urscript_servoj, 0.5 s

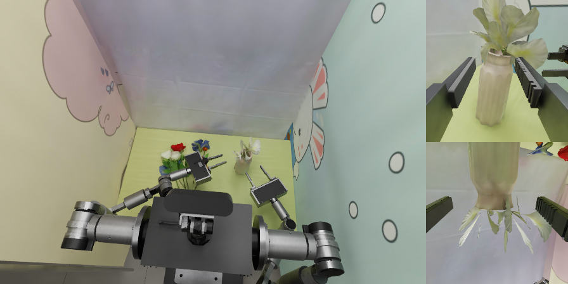R joints 74 -109 -61 -95 81 59 75, 382 -223 187, 86 49 -16, -50 87 0, 81. L joints -91 -82 148 -100 -24 9 11, 414 -53 229, 47 -88 -8, -87 -47 14, 39. Camera -89 -34 1335, 48 3 -88, 8 -100 1
servoj([1.2924, -1.8973, -1.0609, -1.6626, 1.4192, 1.0332, 1.3091]) # right
rq_move(30) # right
servoj([-1.5891, -1.4399, 2.5915, -1.7457, -0.4197, 0.1647, 0.1954]) # left
rq_move(146) # left

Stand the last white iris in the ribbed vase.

halt
